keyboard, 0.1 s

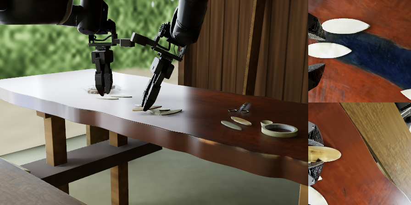R -31 279 1185, -40 91 -4, -18 -3 98, 29. L -190 276 1411, 4 100 -2, -31 -1 -95, 43. Camera 300, 0 22 98, 100 0 0

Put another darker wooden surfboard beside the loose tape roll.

R> d7 r12 s5 e4 x6 L> d5 r12 s4 e4
